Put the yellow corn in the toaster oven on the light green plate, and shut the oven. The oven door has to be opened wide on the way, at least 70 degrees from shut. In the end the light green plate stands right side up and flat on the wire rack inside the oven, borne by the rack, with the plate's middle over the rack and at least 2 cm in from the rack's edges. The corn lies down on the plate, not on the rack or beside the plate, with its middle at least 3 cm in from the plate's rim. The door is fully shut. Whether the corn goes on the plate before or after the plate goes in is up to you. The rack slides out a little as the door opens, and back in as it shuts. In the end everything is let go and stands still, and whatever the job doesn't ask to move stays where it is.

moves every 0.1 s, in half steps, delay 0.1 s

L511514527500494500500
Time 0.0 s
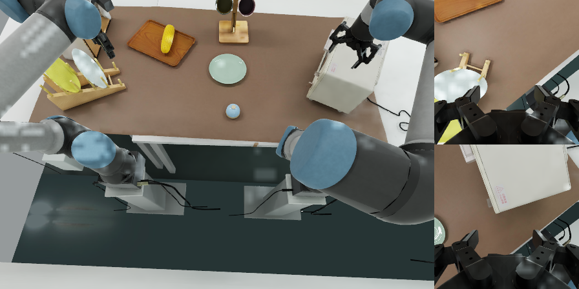C568 R608647388499600503570502429085 L406648397501600501570500429085

L523528553500488500500
L540552596500478500500
L549566618500474500500
L557576635499470502500
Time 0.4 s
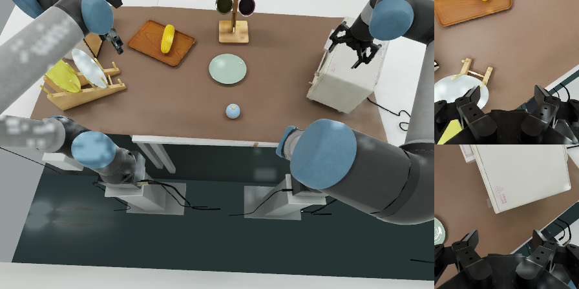C568 R608647388499600503570502429085 L411654408501600501576500435085

L557576635499470502500
L557576635497468501500
L554576636498468499500
L556578637500468500500
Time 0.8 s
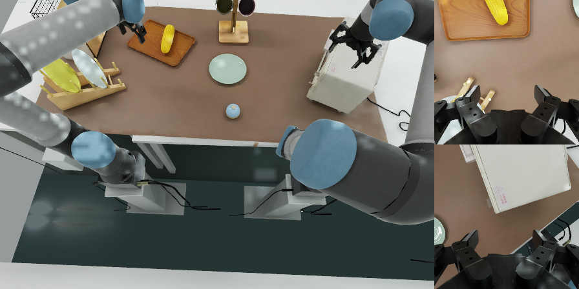C568 R608647388499600503570502429085 L420665430501600501585500448085

L556578637499470502500
L557578635499470502500
L555576634497470501500
L550570624500470500500
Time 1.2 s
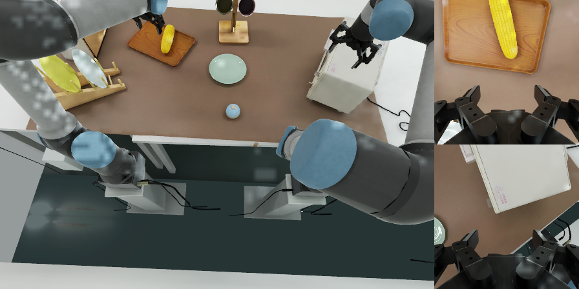C568 R608647388499600503570502429085 L432680458500600500595500468085

L545566613500474500500
L534550582500480500500
L524540561497486501500
L510520528497492501500
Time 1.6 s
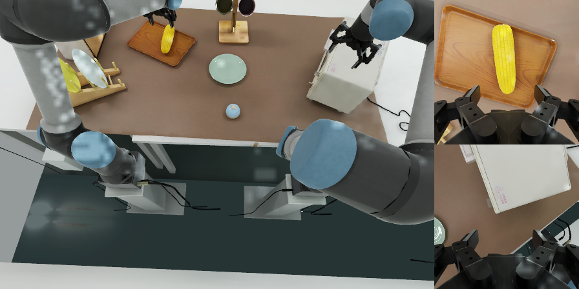C568 R608647388499600503570502429085 L439690476500600501598500481085

L502512511
L497504498
L497504498
L497504498
L499504497
L499504497
hold
L498524506500498500500
L497544512500494500500
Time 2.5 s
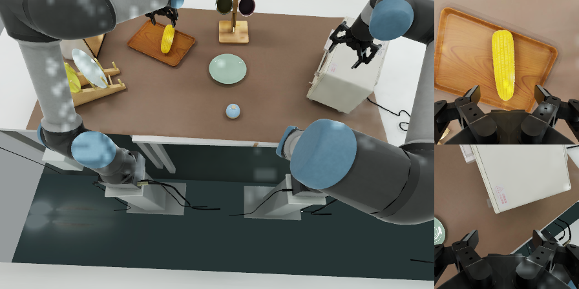C568 R608647388499600503570502429085 L441693479500600500599500485085

L494576520500492500500
L493592522500490500500
L495594516500494500500
L497584508
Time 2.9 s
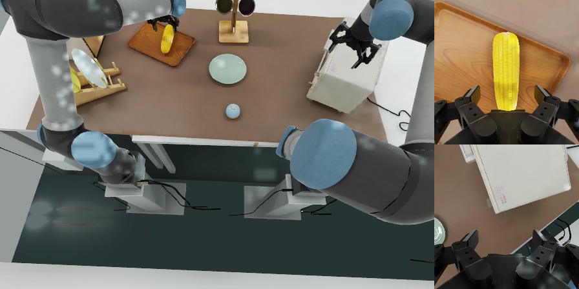C568 R608647388499600503570502429085 L440704482500600500599500489085

L499562502500500500489
L500550500500500500489
L500524500500500500460
L498510499500500500466
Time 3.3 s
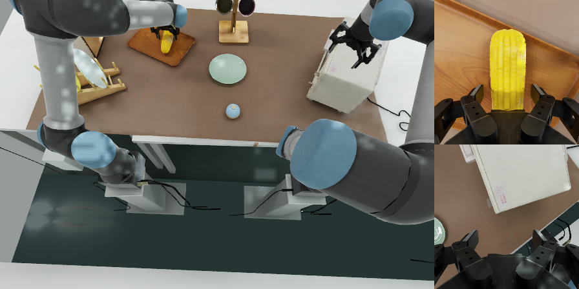C568 R608647388499600503570502429085 L440716483500600500600500490075

L500500500500500500460
L500498500500500500460
L502498501500500500460
L502498501500500500460
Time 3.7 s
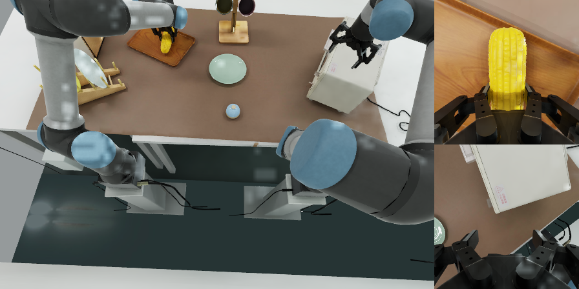C568 R608647388499600503570502429085 L439717483500600500600500490047

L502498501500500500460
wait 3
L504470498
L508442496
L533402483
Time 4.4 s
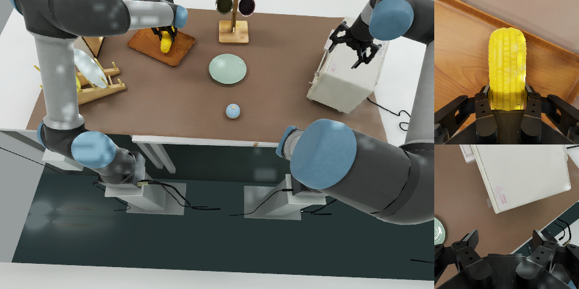C568 R608647388499600503570502429085 L440715483500600499600500490047

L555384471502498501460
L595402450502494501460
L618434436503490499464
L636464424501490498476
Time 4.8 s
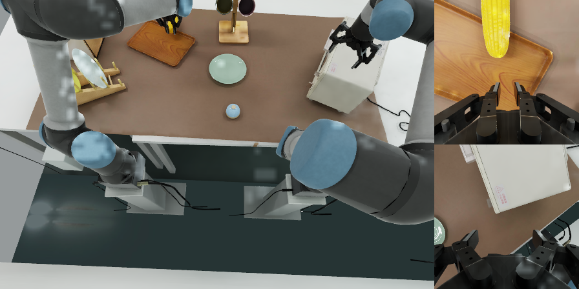C568 R608647388499600503570502429085 L451698477499600499600501493016

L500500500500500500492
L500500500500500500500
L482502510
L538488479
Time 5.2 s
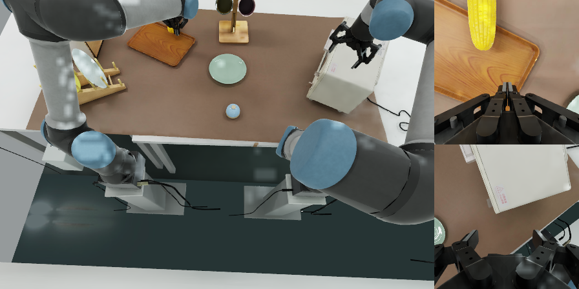C568 R608647388499600503570502429085 L458697473500600499600500495001

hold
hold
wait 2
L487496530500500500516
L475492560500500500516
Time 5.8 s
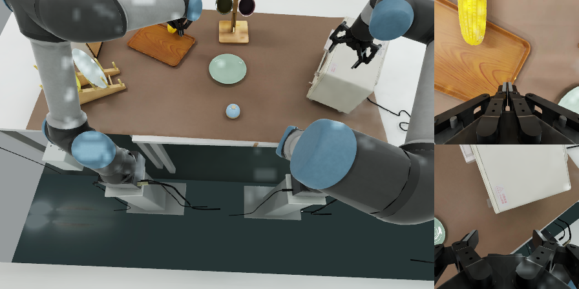C568 R608647388499600503570502429085 L460696472500600500600500495001

L456486610500500500540
L446486634500500500536
L443486642500500500540
L447488628500502500540
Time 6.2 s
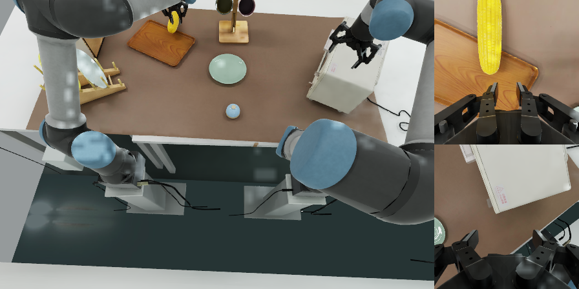C568 R608647388499600503570502429085 L453693491500600500600500495036

L461492596500502500540
L472494572500500500530
L485500533500500500518
L493502514500500500506
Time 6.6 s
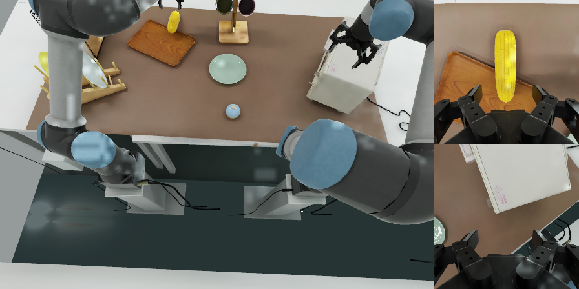C568 R608647388499600503570502429085 L446691508500600500600500495082

L497506501
hold
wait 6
L501520506493500500500
L503538514483500501500
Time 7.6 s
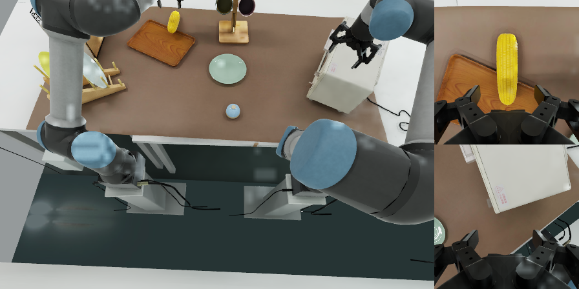C568 R608647388499600503570502429085 L446692509500600500600500495085

L503570521473500501500
L502586523470500502500
L500590512480500501500
L500580500490500501500
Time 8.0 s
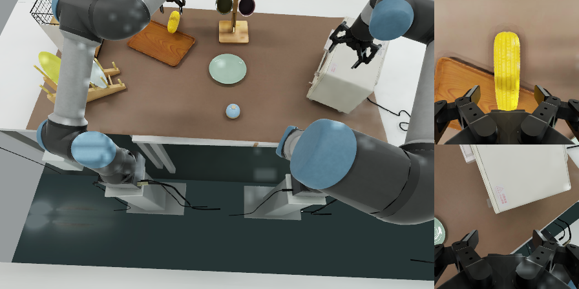C568 R608647388499600503570502429085 L446704512499599485600500495085

L499560490498500499489
L500548493500500500489
L502526494500500500460
L501508498500500500466
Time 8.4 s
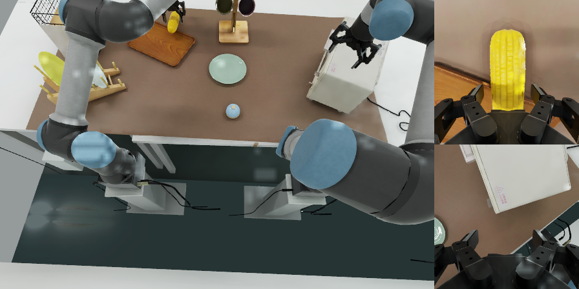C568 R608647388499600503570502429085 L446715512499598482600500495074

L501498498500500500460
L501498498500500500460
L501498498500500500460
L501498498500500500460
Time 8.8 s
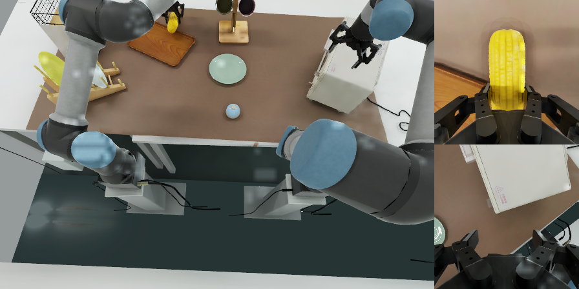C568 R608647388499600503570502429085 L446715512499598483600500495047

L501500498500500500460
hold
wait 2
L502470497
L506440494
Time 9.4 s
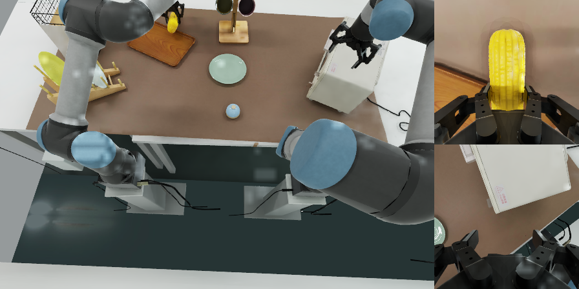C568 R608647388499600503570502429085 L446715512499598483600500495047

L523402472
L541384453503498499490
L568402415507496500490
L584434395509494501490
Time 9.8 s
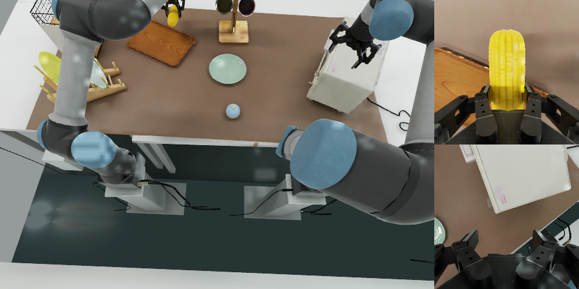C568 R608647388499600503570502429085 L450700506499599483600500496047

L596464376509494501490
L596468376508494498490
L598476376508494498490
L600478377510494499490
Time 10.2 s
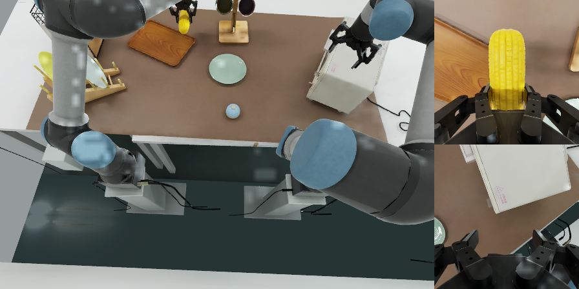C568 R608647388499600503570502429085 L466693485500599488600500499047

L608492387509492501490
L613502393510492499490
L621514400510492499490
L623516404510494499490
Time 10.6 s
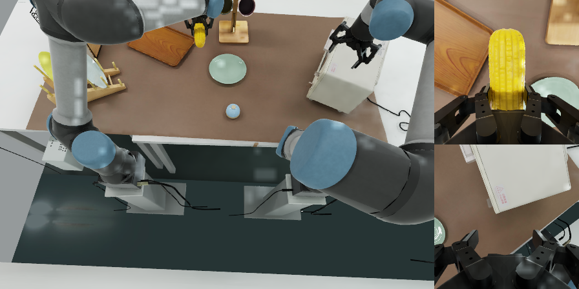C568 R608647388499600503570502429085 L486693464500600493600500504047

L624524406509494501490
L622528408507494500490
L601542418507494500490
L584552431506496499490
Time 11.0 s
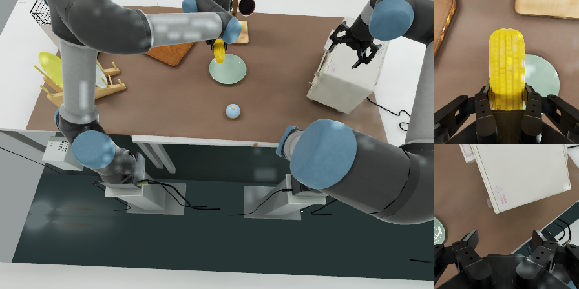C568 R608647388499600503570502429085 L508698448500600498600500508047

L550556454
L531552470
L510532488
L505516492
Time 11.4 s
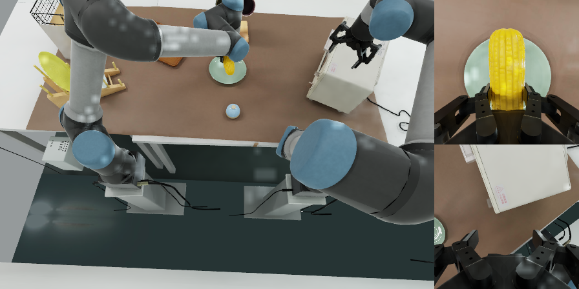C568 R608647388499600503570502429085 L517707440500600500600500509047

L501502496
L501502496
hold
hold
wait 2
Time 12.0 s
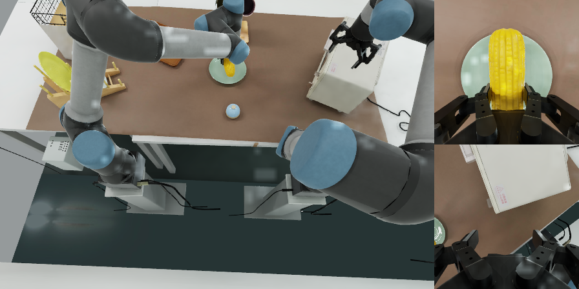C568 R608647388499600503570502429085 L517708440500600500600500509047

hold
L499514502
L499530502
L499542502
L497544501
L497530501500500500514
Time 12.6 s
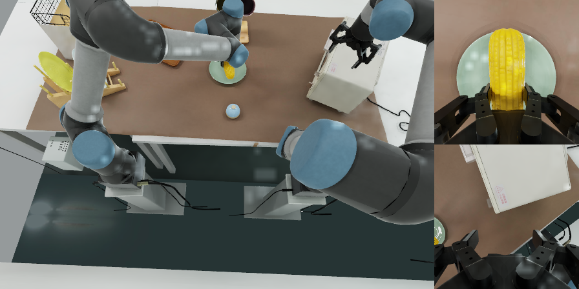C568 R608647388499600503570502429085 L517713440500600500600500509047

L497516501
L499504502
hold
L499502502499500502490
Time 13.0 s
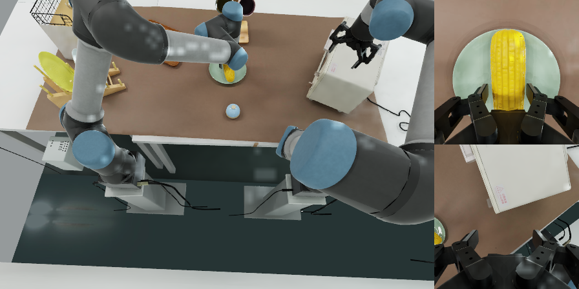C568 R608647388499600503570502429085 L517715440501600501600499509060

L499500502499500502490
L499500502500500500490
hold
hold
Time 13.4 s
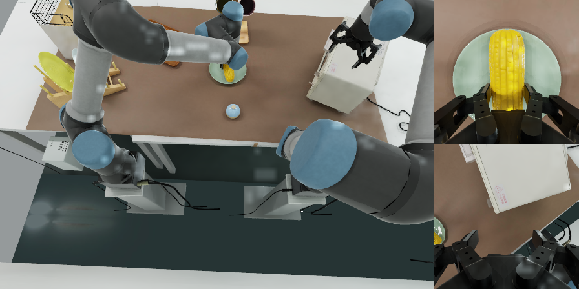C568 R608647388499600503570502429085 L517716440500600500600500509050

hold
hold
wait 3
L500498500500500500525
L500498500500500500525
